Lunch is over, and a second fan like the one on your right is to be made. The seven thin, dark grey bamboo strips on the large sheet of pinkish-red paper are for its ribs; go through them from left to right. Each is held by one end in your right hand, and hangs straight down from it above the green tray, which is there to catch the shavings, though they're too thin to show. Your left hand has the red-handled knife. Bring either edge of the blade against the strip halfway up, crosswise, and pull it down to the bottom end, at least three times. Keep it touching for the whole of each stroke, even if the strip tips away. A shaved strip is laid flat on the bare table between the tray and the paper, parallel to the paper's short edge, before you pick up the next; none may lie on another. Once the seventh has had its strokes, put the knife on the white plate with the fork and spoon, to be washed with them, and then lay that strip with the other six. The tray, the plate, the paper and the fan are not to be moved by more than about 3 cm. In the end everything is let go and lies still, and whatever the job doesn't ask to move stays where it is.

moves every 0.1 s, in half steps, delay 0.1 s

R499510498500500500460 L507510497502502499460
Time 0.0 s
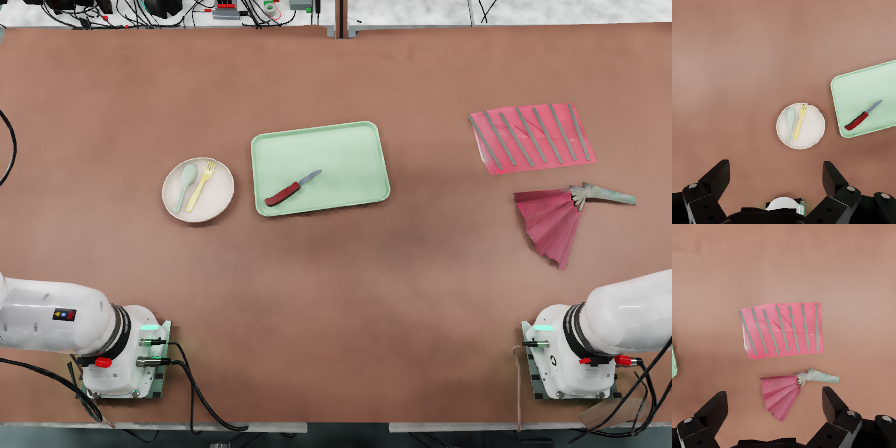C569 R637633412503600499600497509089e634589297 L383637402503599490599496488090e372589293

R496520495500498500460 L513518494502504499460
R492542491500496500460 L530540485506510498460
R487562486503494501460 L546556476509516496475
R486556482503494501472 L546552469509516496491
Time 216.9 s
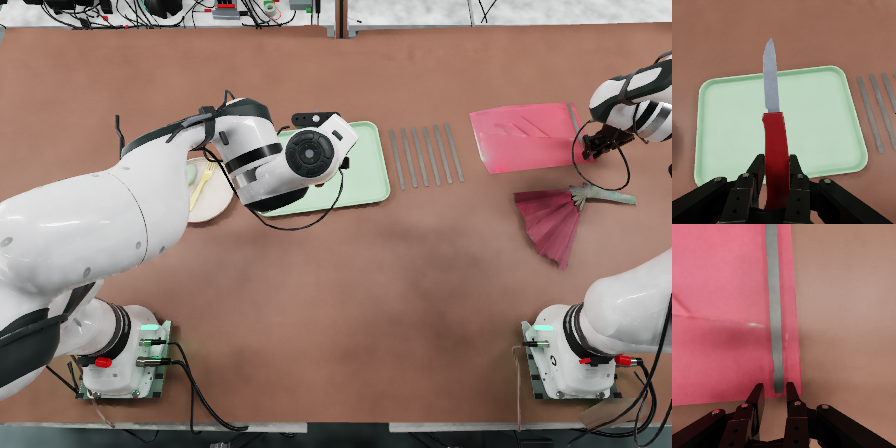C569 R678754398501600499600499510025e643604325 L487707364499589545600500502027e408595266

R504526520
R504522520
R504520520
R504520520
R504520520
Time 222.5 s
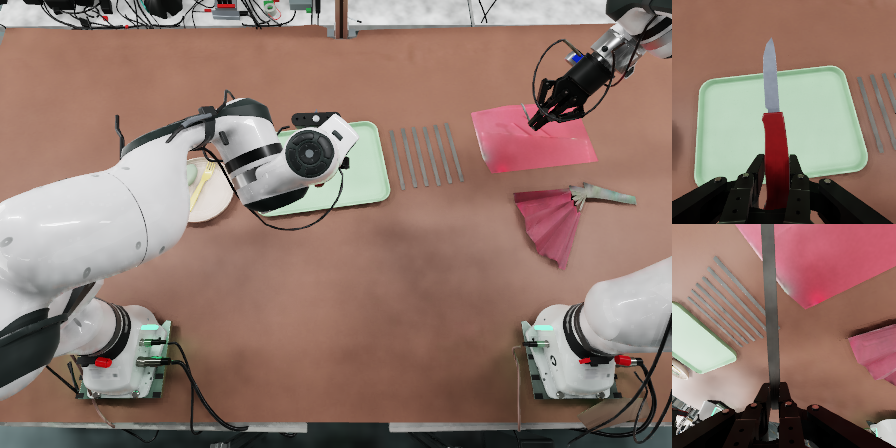C569 R615708391444573462580536451012e638597316 L487707364499589545600500502027e408595266

R404474516480516520490
R424480516483512516490
R421482513483512516490
R414480513481514517490
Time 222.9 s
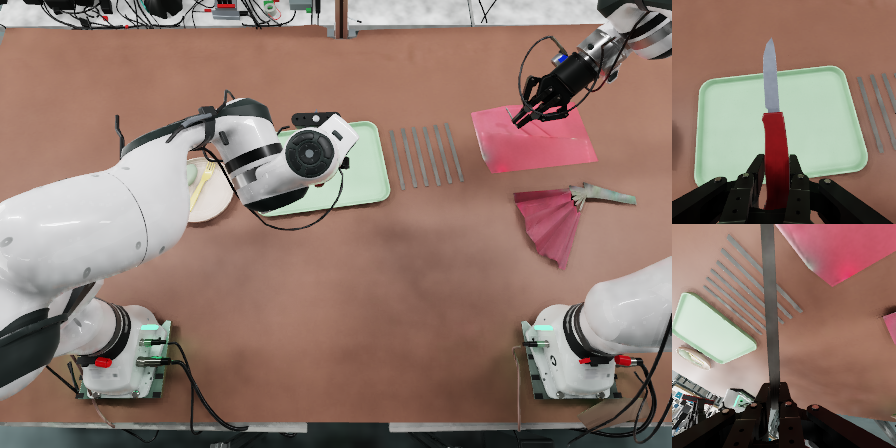C569 R603705391436566461573537443011e637597316 L487707364499589545600500502027e408595266

R400478511480516520490
R420482511482512514490
R418484507482512514490
R411482506481514517490
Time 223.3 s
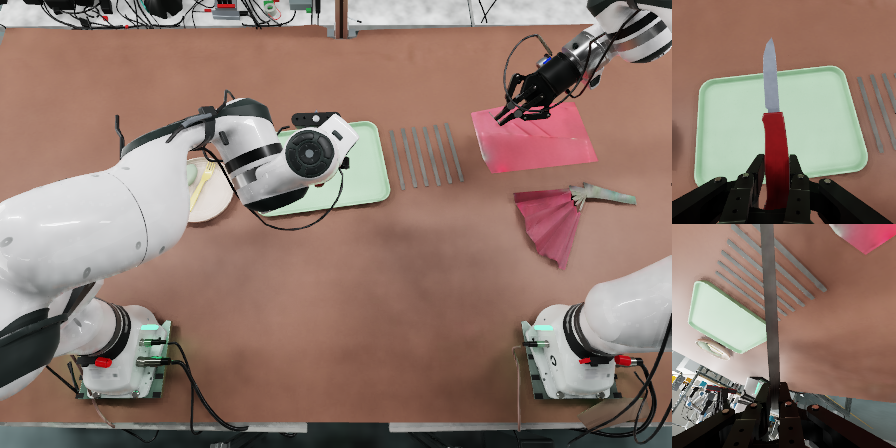C569 R592702391428557460566537435011e635598318 L487707364499589545600500502027e408595266

R400480506480516520490
R419486505483512516490
R418486503483512516490
R413484505481514517490
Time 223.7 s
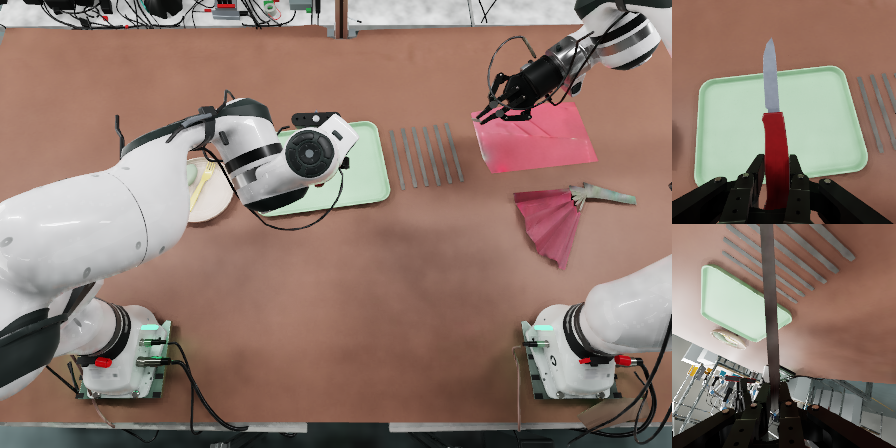C569 R580700390422548461558536427011e634598318 L487707364499589545600500502027e408595266

R402482506480518520490
R420488507485514515490
R418490507485514515490
R411490511483516516490
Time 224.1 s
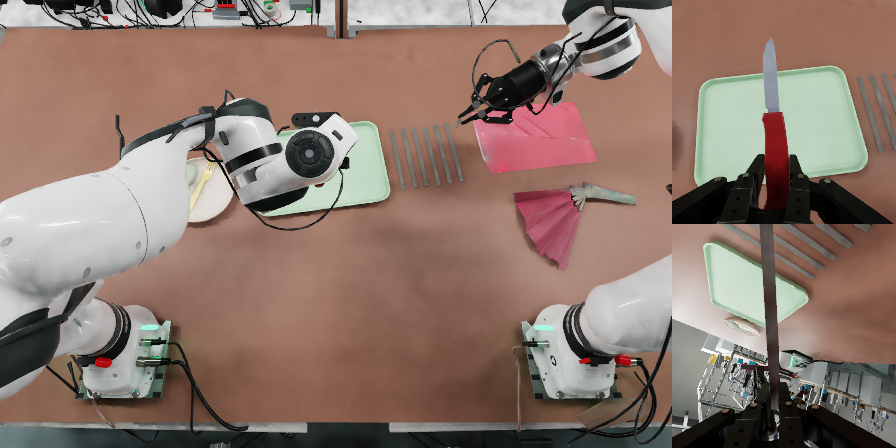C569 R568697388415538463550534421011e632599319 L487707364499589545600500502027e408595266

R401490513481518517490
R418496512486514513490
R415498511484514513490
R412496512482516514490
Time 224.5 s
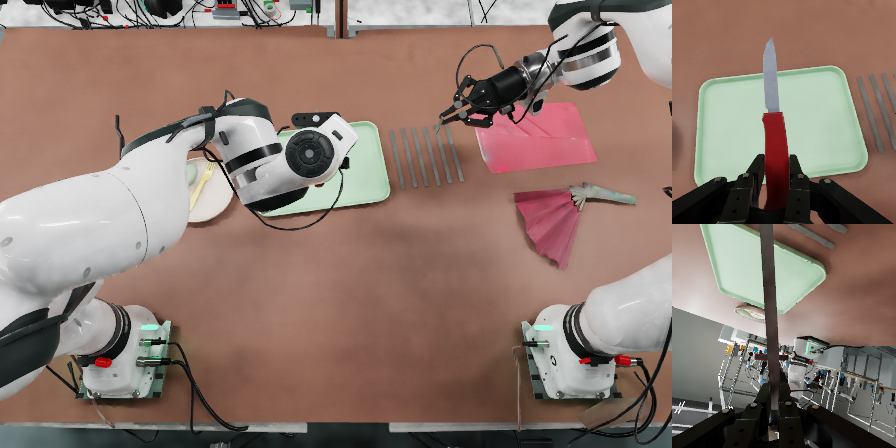C569 R557695387410528466542531415011e630599319 L487707364499589545600500502027e408595266

R401492513481518517490
R420498511486514513490
R415498511484514513490
R412496512482516514490
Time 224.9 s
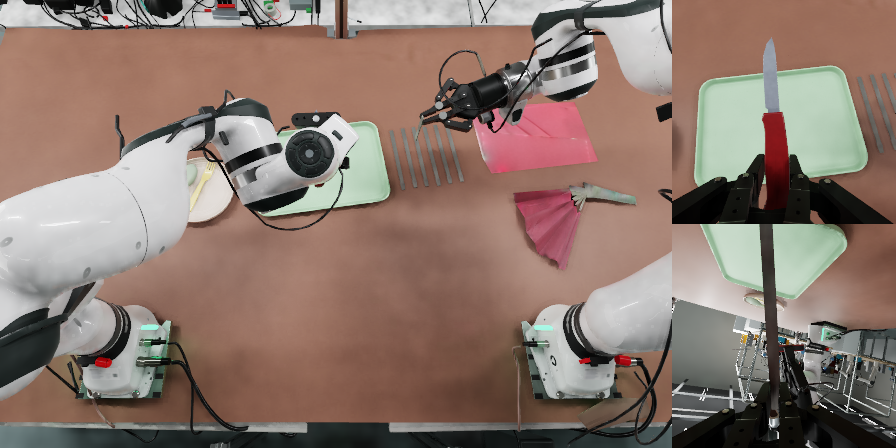C569 R545694386406518470534526410011e628600320 L487707364499589545600500502027e408595266

R401494513481520517490
R418500512486514513490
R414502509484514513490
R411498511482516514490
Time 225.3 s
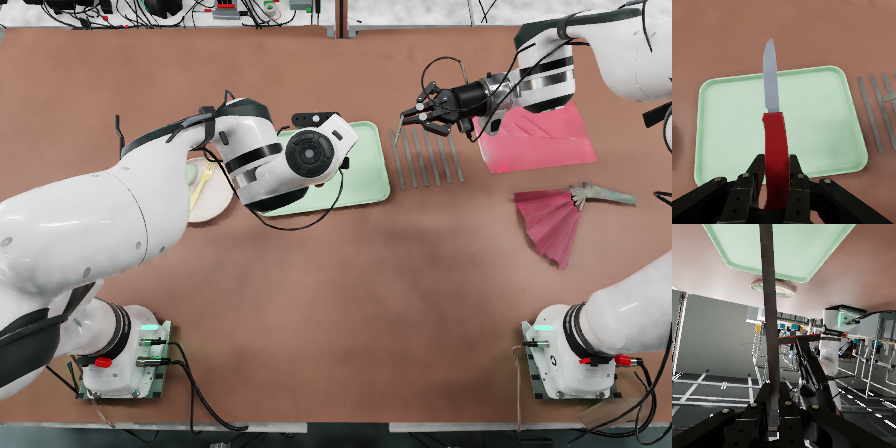C569 R533693385403509476525521406011e626601321 L487707364499589545600500502027e408595266

R401496513481520517490
R418500512483514512490
R414502509484514513490
R413500512484516513490
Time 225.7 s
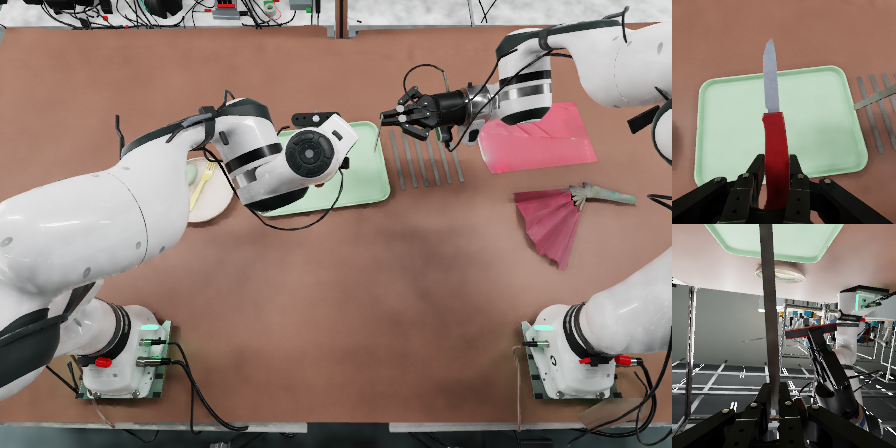C569 R522692385402500483517514403011e623603323 L487707364499589545600500502027e408595266

R412500514482516514490
R417504510484514513490
R426506510488512512490
R437506515490512511490
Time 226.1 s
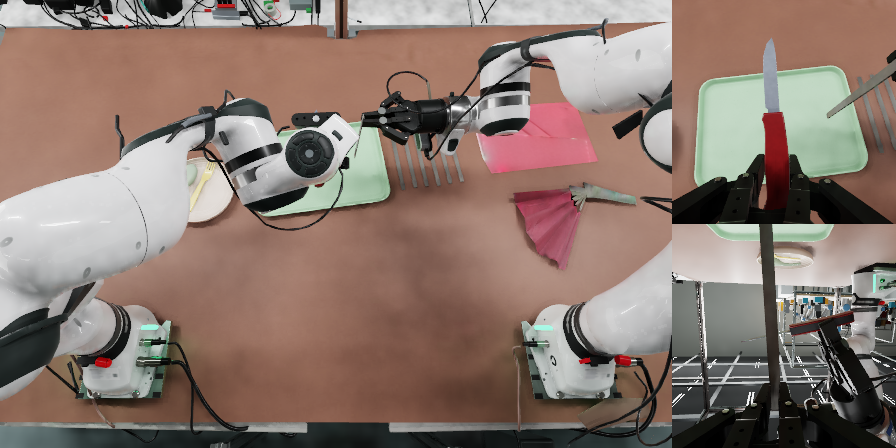C569 R511691384401492489510507401011e619605324 L487707364499589545600500502027e408595266

R447504519492510508490
R452504521494510507490
R458502523498508505490
R459502522498508505490
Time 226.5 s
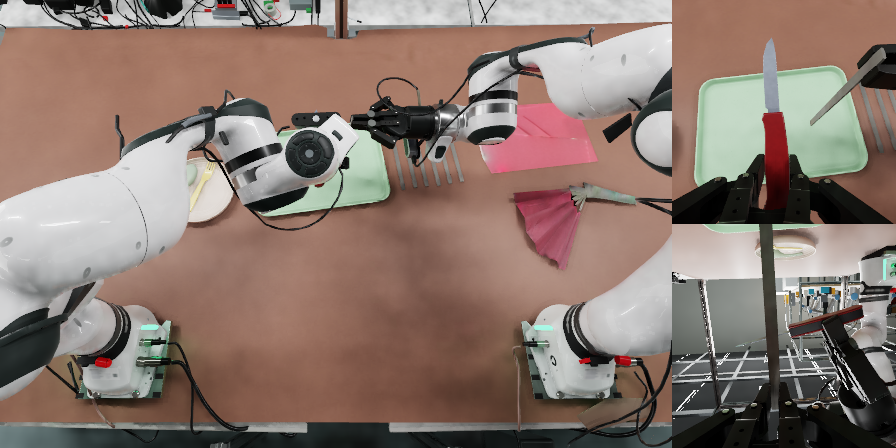C569 R505691383401488493506501400011e618606325 L487707364499589545600500502027e408595266

R459502522499508507490
R459504522499508507490
R459506520501508506490
R464506522502506504490
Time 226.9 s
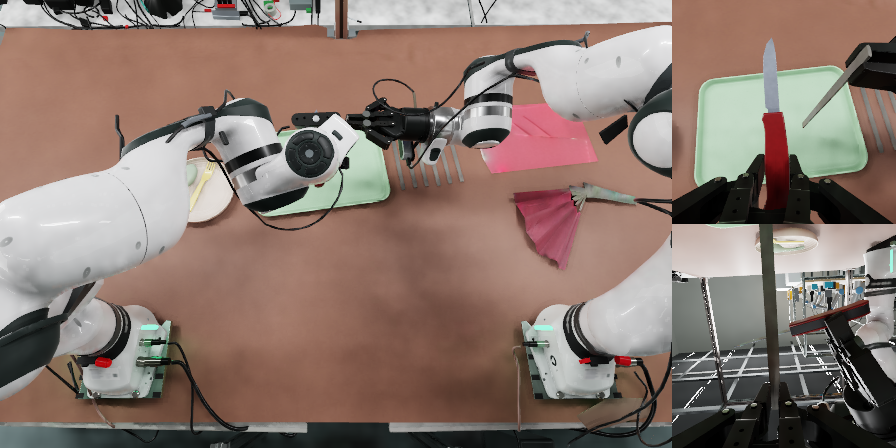C569 R503690383401486496504499400011e617606326 L487707364499589545600500502027e408595266

R470506522503504503490
R475506524503504503490
R477504523503504503490
R477504523503504503490
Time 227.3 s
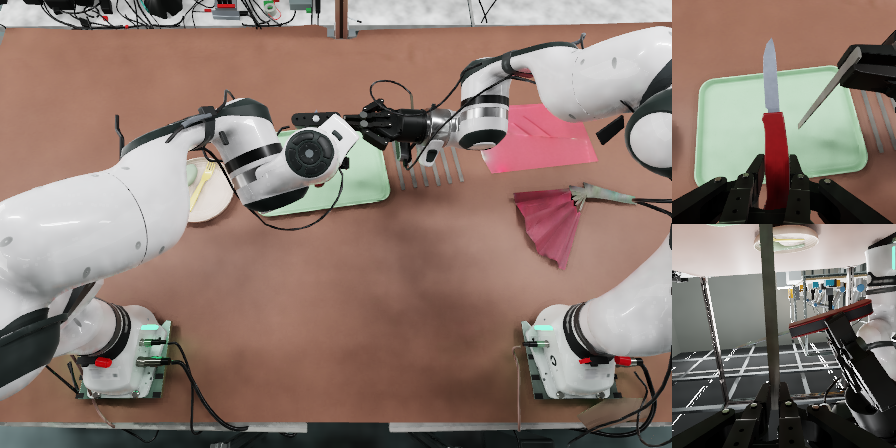C569 R501691382401485496504498400011e616607326 L487707364499589545600500502027e408595266

R477504523503504503490
R480506520
R484506513
R492506508
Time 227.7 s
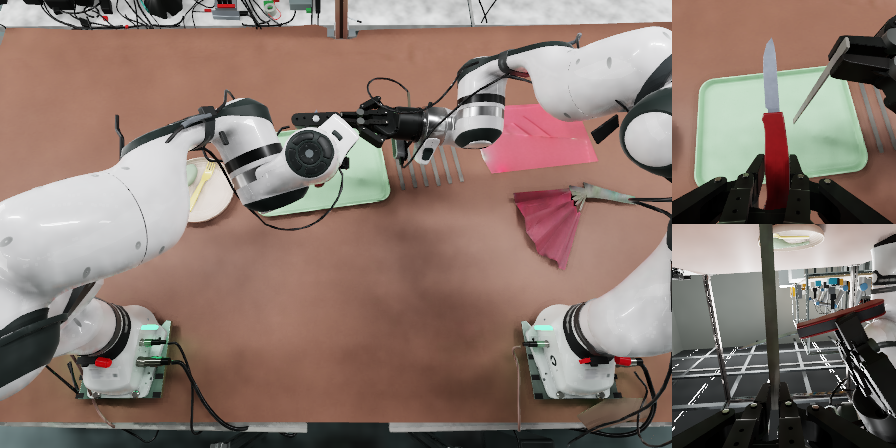C569 R499691385401484498503499400011e615608327 L487707364499589545600500502027e408595266

R499502503
hold
R506496499
R506496498
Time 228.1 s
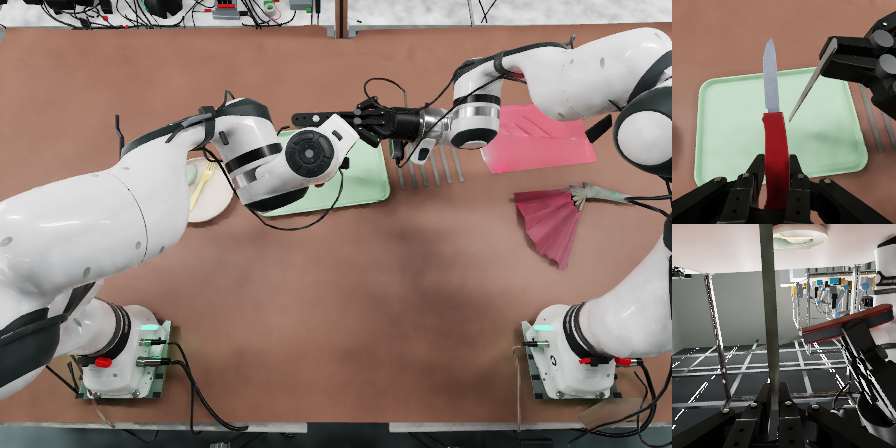C569 R498692386401484498502499400011e614610329 L487707364499589545600500502027e408595266

R506496498
R505496496
R503494497
R502494495
R502494495
R502494495
R502496495
R502498495
R504500494
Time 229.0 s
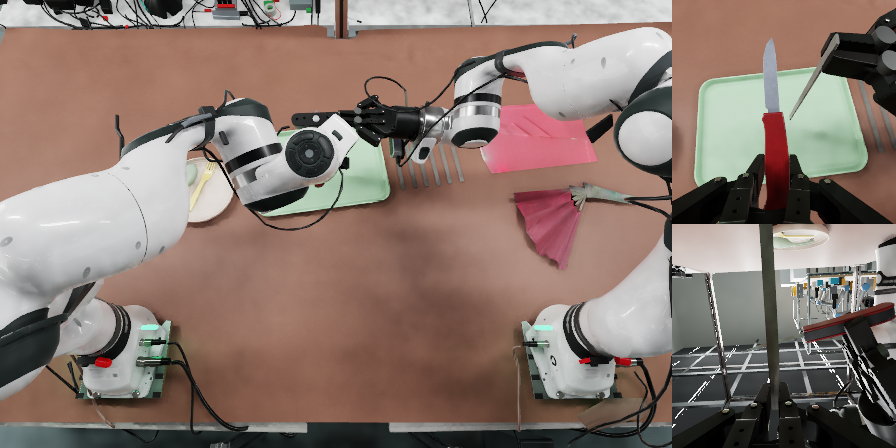C569 R498691386401484498502500400011e615610328 L487707364499589545600500502027e408595266

R505502496
R503502497
hold
hold
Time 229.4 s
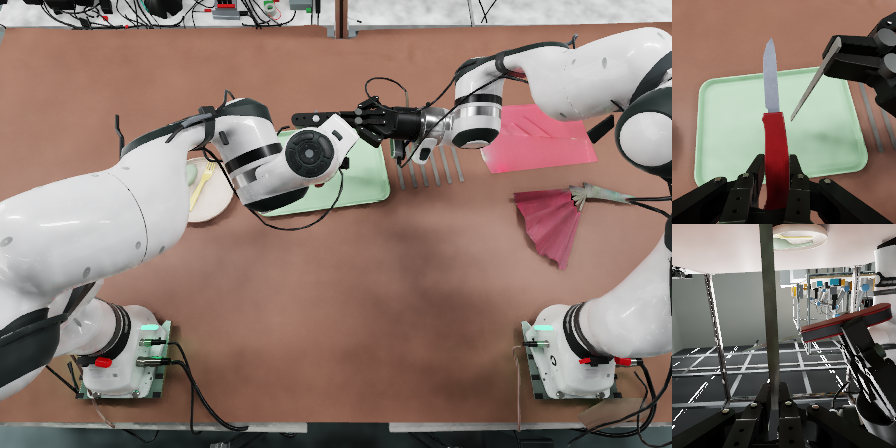C569 R498691385401484498502500400011e615609328 L487707364499589545600500502027e408595266

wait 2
L524508496
L548516490
L560528491
L562534501
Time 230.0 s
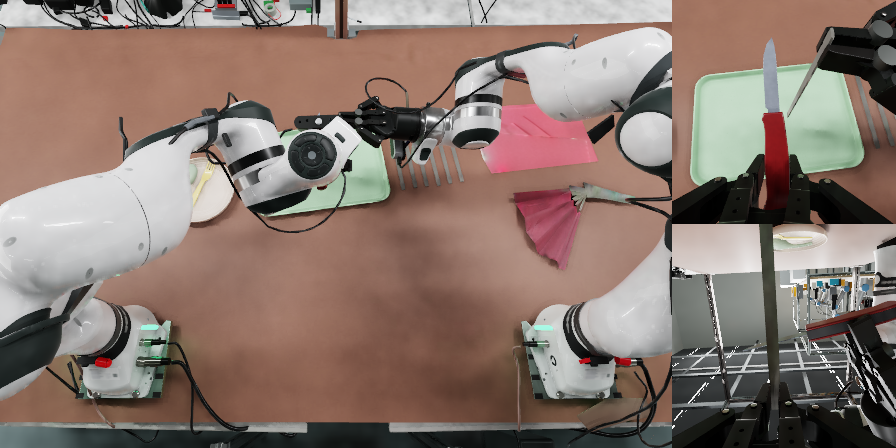C569 R498691385401484498502500400011e615609328 L490709362501590544600498501027e409595266

L546548515507498506490
L532560523508498508490
L522574525509498507490
L516582526509498507490
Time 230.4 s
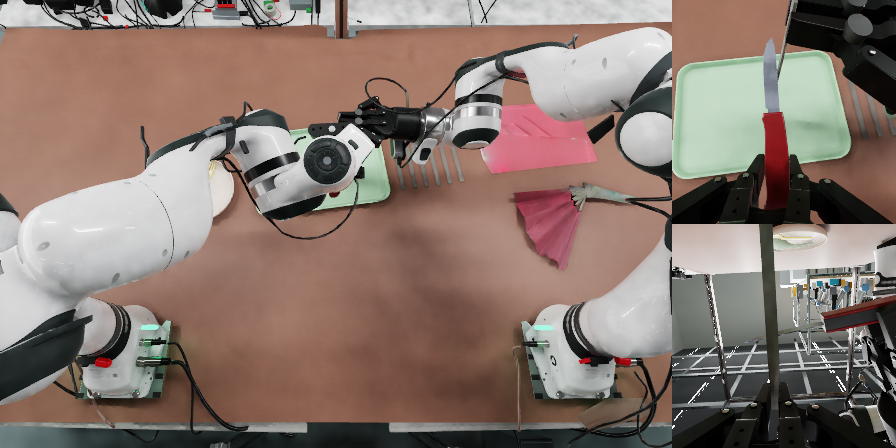C569 R499691385401484498502500400011e615609328 L496713360502591542600497501027e414598267

L512586523509498507490
L511586521509500505490
L511588521509500505490
L511588521507500506490
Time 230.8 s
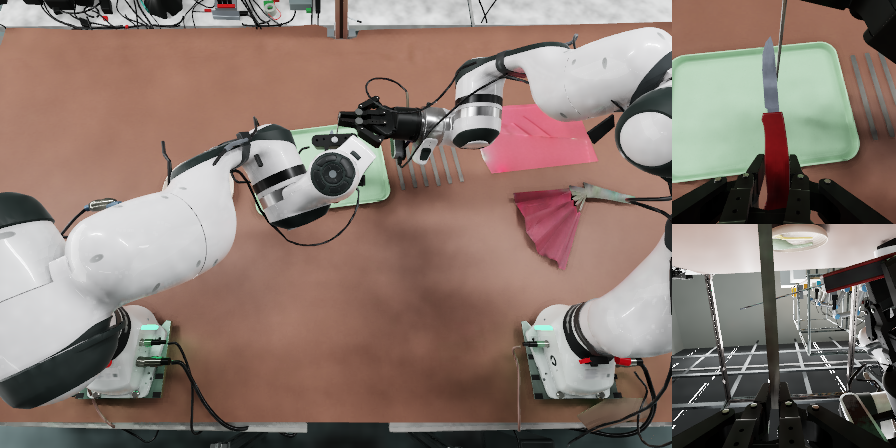C569 R499692385401484498502500400012e615609328 L497723360501590543600498502027e420602267

L511590521506500504490
L511592521506500504490
L511592521506500504490
L511594521507500506490
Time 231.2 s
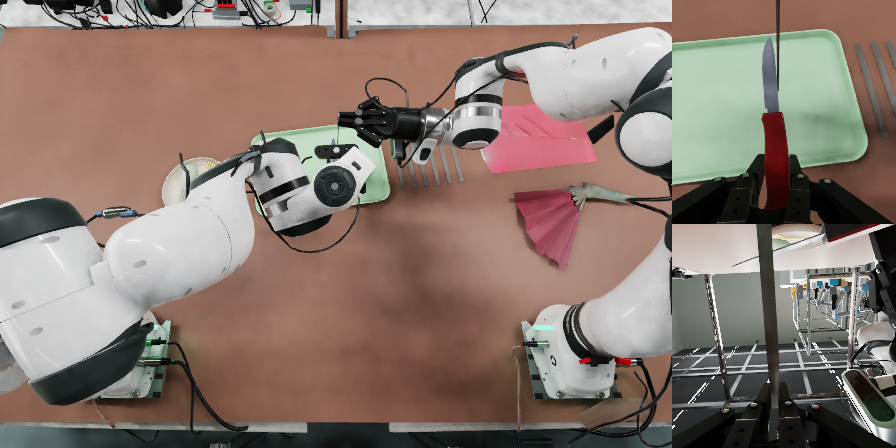C569 R498692385401484498502500400011e615609328 L498732360501590543600498502027e426607267

L509592520507500506490
L507592521504500505490
L478576520504498505490
L452560519504498505490
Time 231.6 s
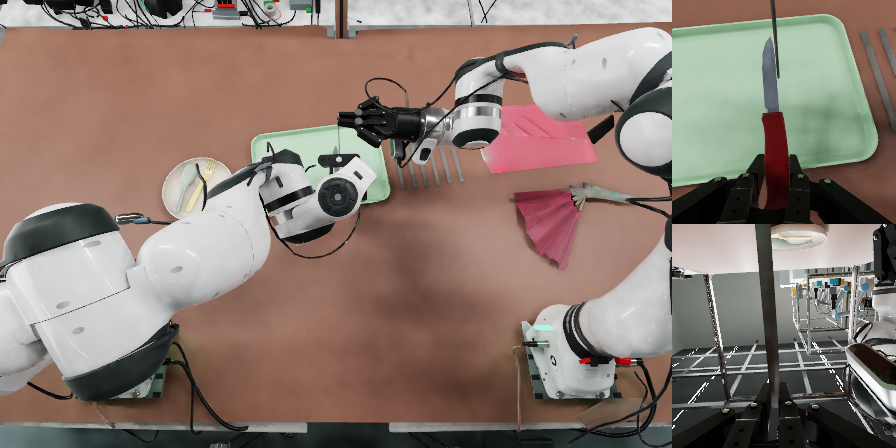C569 R498691385401484498502499400011e615609328 L499741360501590544600498501027e431612268

L444502518504498505490
L444454511
L458400508
L469366494
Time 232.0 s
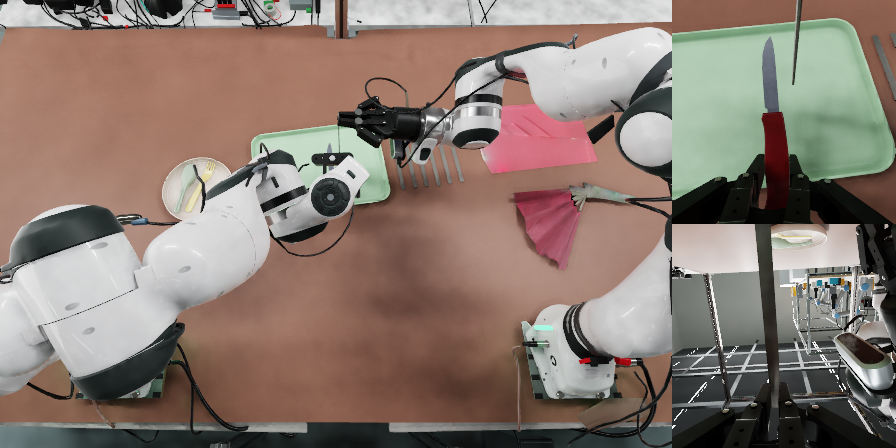C569 R498691385401484498502499400011e615609328 L495740364501589546600498502027e430612267

L480352485
L489352481495500504490
L500386485495500504490
L511416491
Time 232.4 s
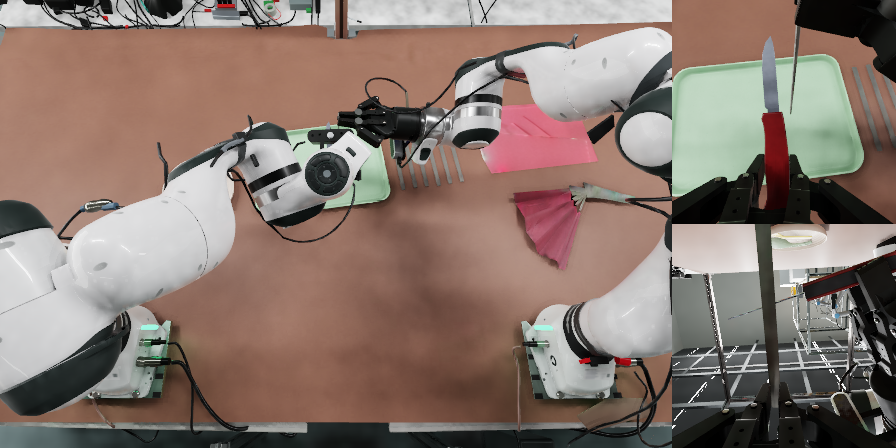C569 R498691385401484498502499400011e615609328 L495718364501589546600498501027e419602265

L518468496
L523506503503498507490
L522538506506500508490
L526560509506498508490
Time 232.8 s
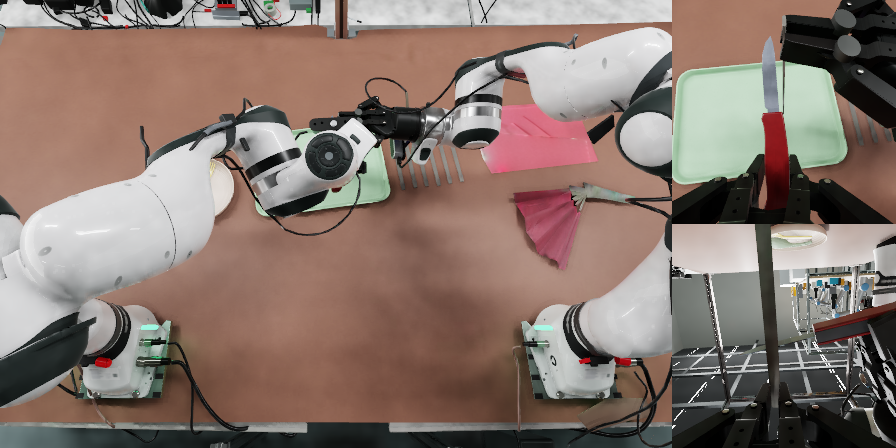C569 R498691385401484498502499400011e615609328 L498710361503590543600497501027e414598266

L522574516508498508490
L520582522509496507490
L521588524509496505490
L520590522509498505490
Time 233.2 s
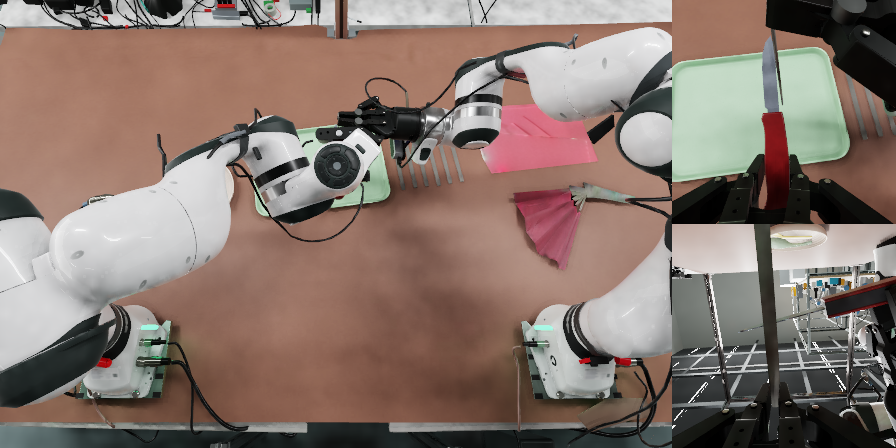C569 R498691385401484498502499400011e615609328 L499717360501591542600498501027e418601267

L522590521509498505490
L522590521508498503490
L522590521506498504490
L522592521506498504490
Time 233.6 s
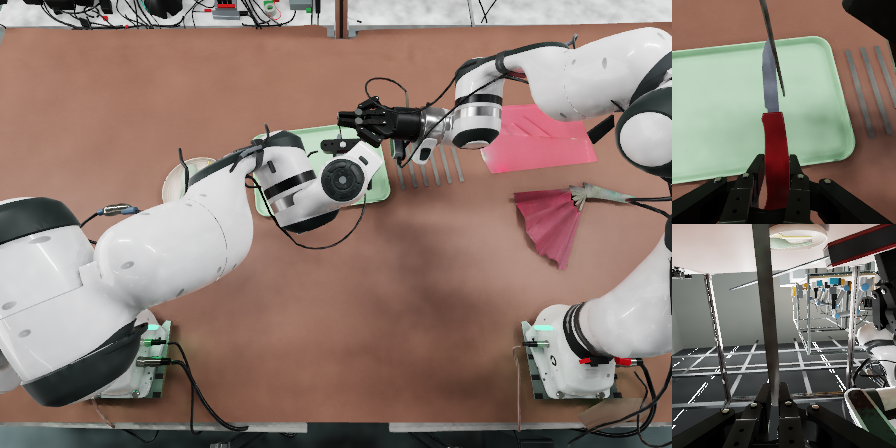C569 R498691385401484498502499400011e615609328 L501727360501590543600498501027e425606267

L520594522506498504490
L520596522506498504490
L518594521506498504490
L515594520506496504490
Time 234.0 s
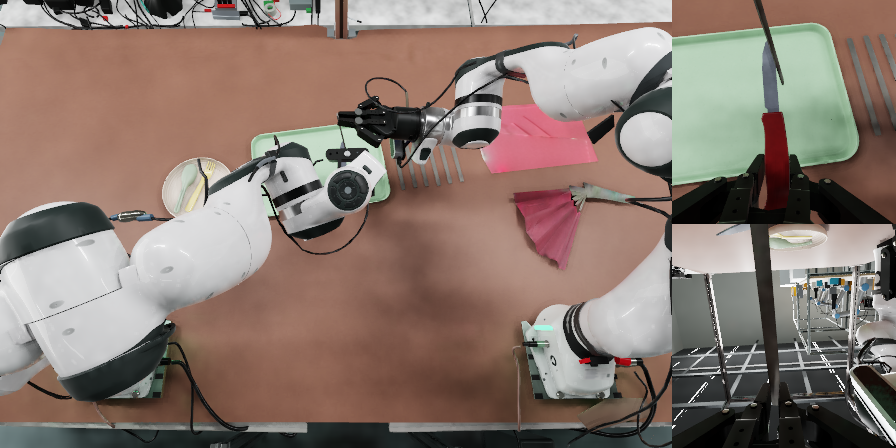C569 R498691385401484498502499400011e615609328 L504736361501590543600499500027e430611268

L486578517506496504490
L457562517503496503490
L443508514503496503490
L435458511
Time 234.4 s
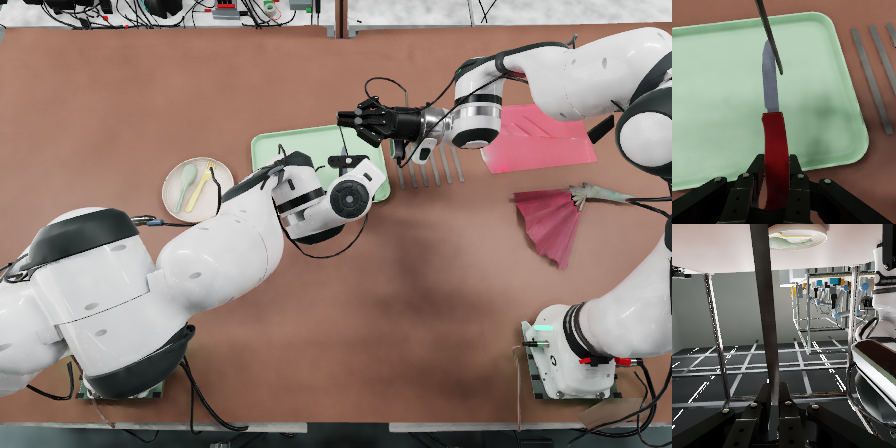C569 R498691385401484498502499400011e615609328 L503743362501589545600499500027e434615268

L443406505
L451368493
L460354483
L467354479495498504490
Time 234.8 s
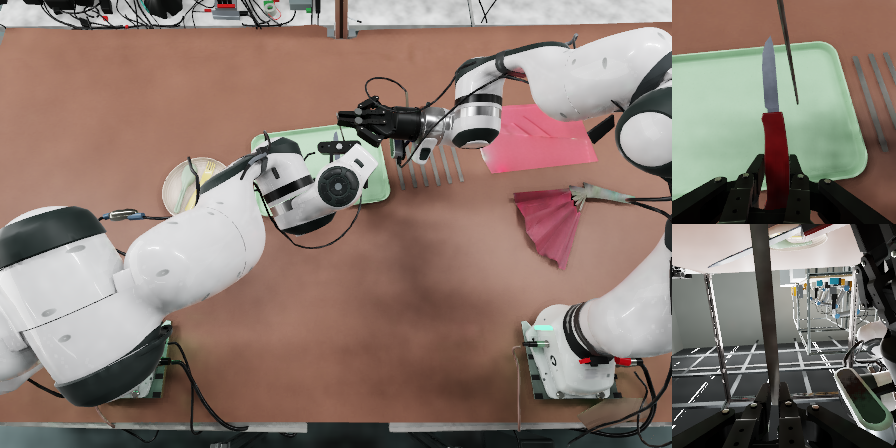C569 R498691385401484498502499400011e615609328 L499729365501588547600498501027e427609266

L483388481495498504490
L495422485
L509476492
L519512498503498507490
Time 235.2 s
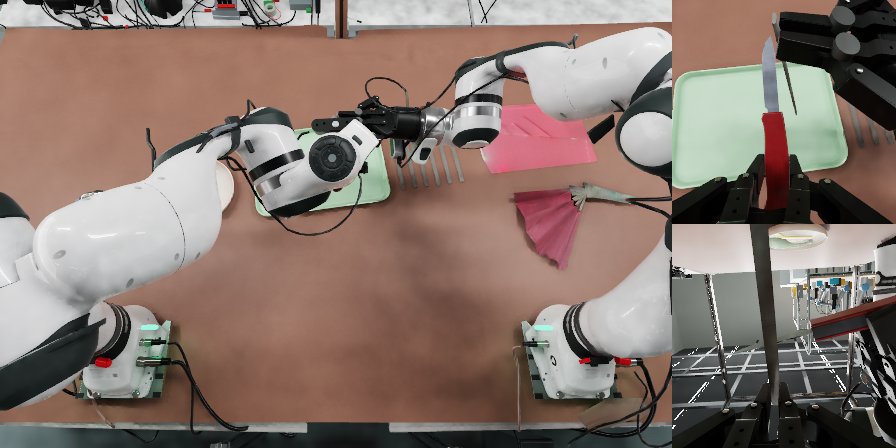C569 R498691385401484498502499400011e615609328 L498710363502590544600497501027e415599266

L526542504506498508490
L531560506506498508490
L529574516508496508490
L528582520508496508490
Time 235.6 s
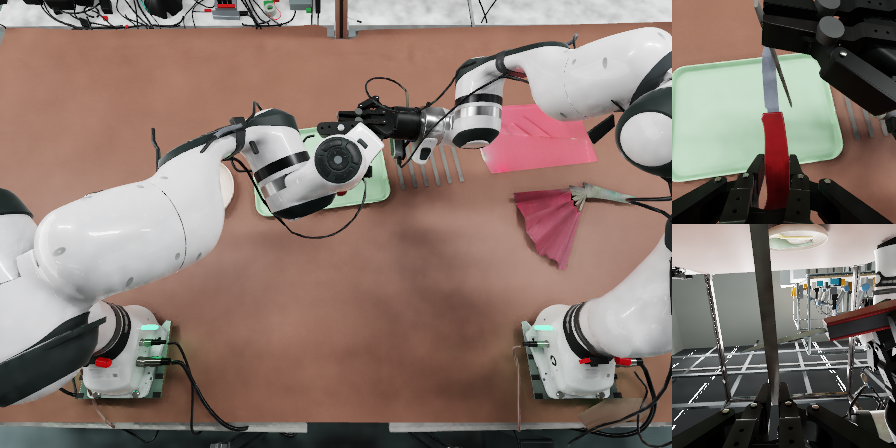C569 R499691385401484498502499400011e615609328 L501712360502591542600498500027e416600267

L529586522509496505490
L531590521509496505490
L531590521508498503490
L531590521508498503490
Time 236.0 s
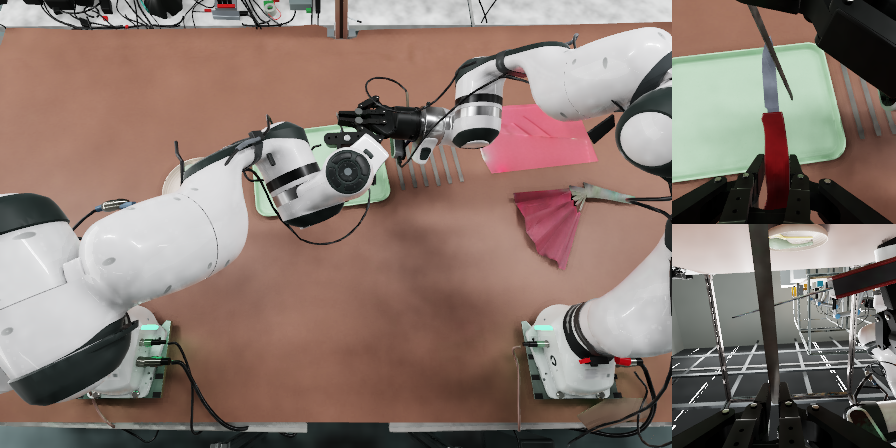C569 R499691385401484498502499400012e615609328 L503721360501591543600499501027e423604267

L531592521508498503490
L530592520506496504490
L530594520506496504490
L532596519506496504490
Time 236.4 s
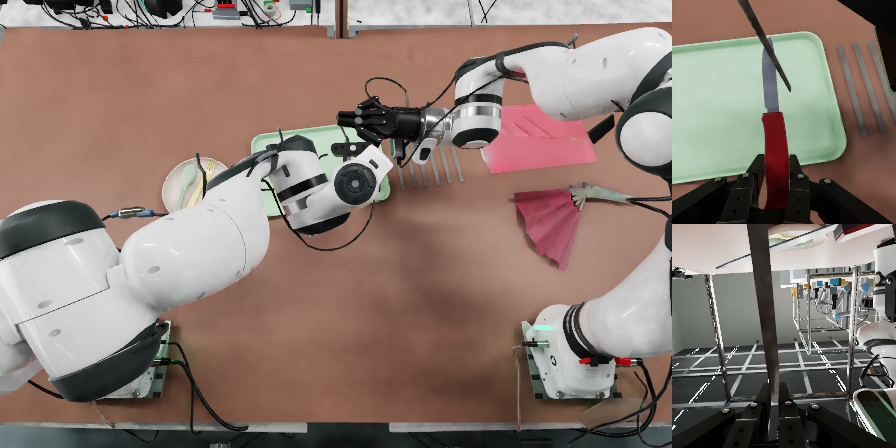C569 R498691385401484498502499400011e615609328 L507731361501590543600499500027e429610268

L528596518505496502490
L525596517505496502490
L493580518505496502490
L461564517505494502490
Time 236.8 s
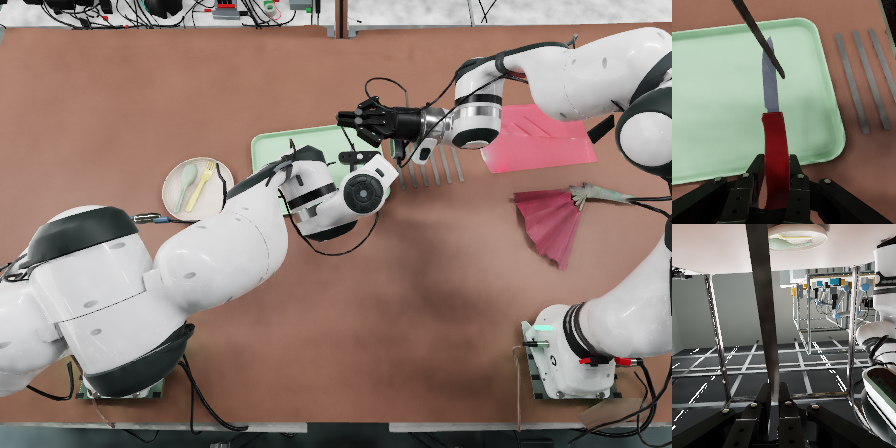C569 R498691385401484498502499400011e615609328 L510739361501590544600499499027e434616269

L434512518503494503490
L417468514503494501490
L409424511501494502490
L406396500
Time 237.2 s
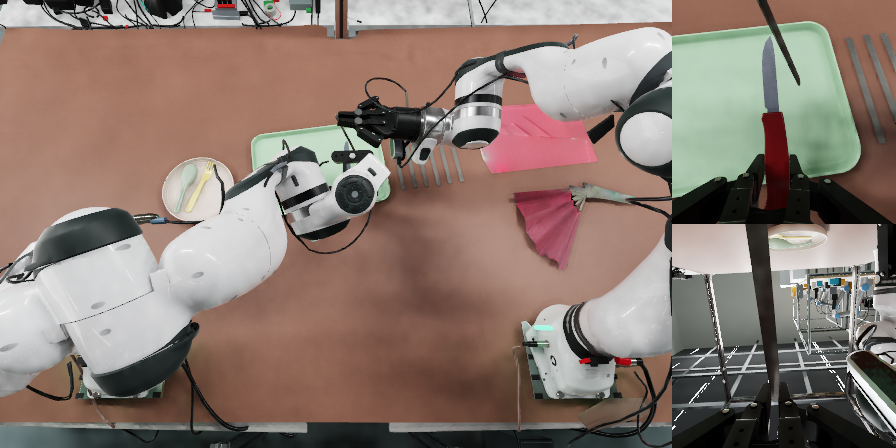C569 R498691385401484498502499400011e615609328 L505739365501589546600499501027e433615268

L409384487
L412384479495500504490
L420384476494500507490
L429386477495500504490
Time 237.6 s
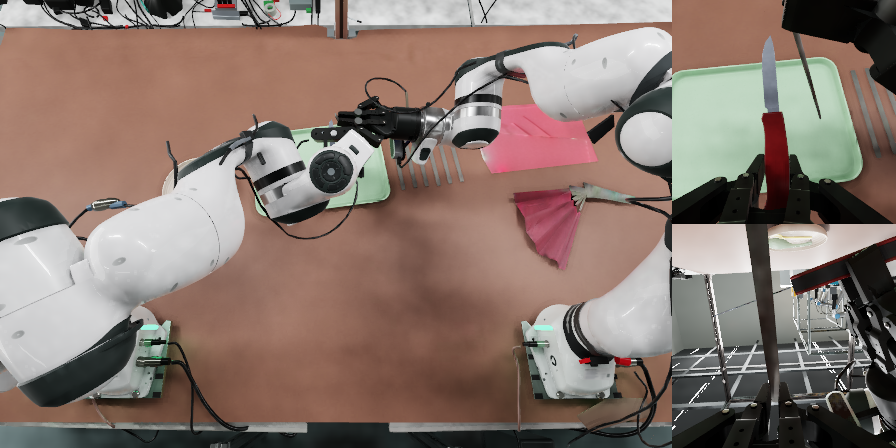C569 R498691385401484498502499400011e615609328 L495720367501588547600498501027e421603267

L448424477495498504490
L467464479
L479496483
L488506492
